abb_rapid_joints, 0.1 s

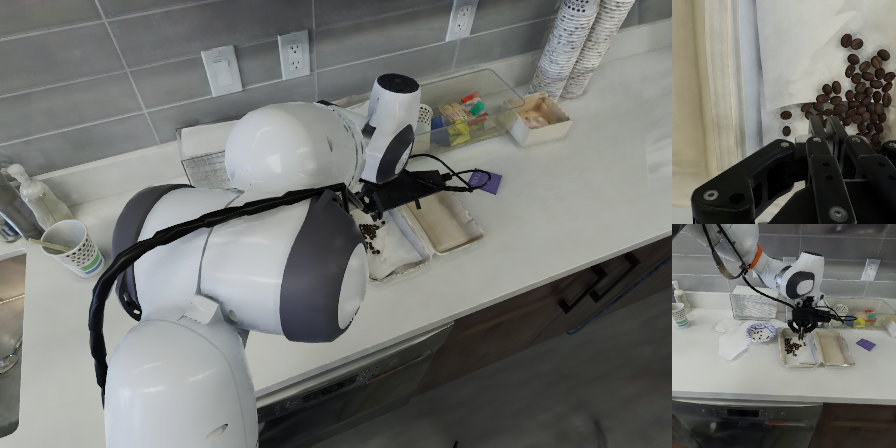R joints -12 31 -15 -99 12 129 -52, 604 -276 237, 0 2 -100, -33 95 2, 9. Camera 23 -131 998, 59 -5 -80, -9 -100 0
MoveAbsJ [-11.9,30.7,-14.7,-99.5,11.8,129.0,-51.7], vmax, fine, tool0;
g_MoveTo 9.5;

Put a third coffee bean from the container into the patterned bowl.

MoveAbsJ [-6.9,25.5,-14.9,-104.7,9.5,129.3,-46.1], vmax, fine, tool0;
g_MoveTo 0.1;
